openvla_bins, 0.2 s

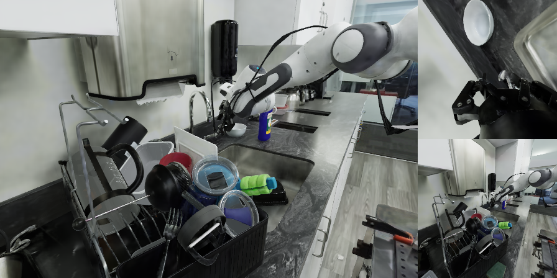R 54 -66 1146, -36 56 75, 16 83 -54, 74. Camera 586, 0 -94 -35

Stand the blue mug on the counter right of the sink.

134 137 100 120 139 140 121
